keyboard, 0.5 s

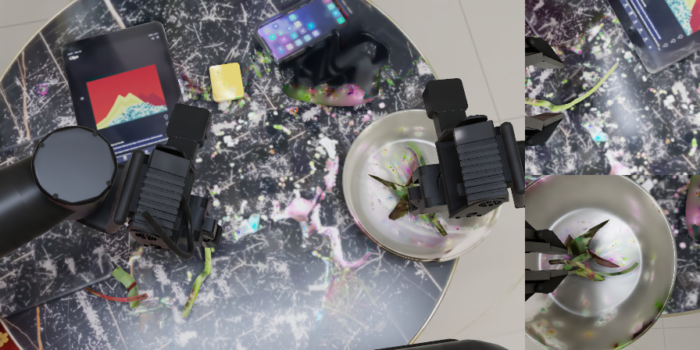R 239 839 207, -1 100 1, 99 0 11, 21. L -108 820 162, 1 100 0, 98 -1 -21, 59. Camera 892, 0 96 29, 100 0 0

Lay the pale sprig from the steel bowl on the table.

R> f3 w1 x14 L> a29 r5 s19 e20 z14
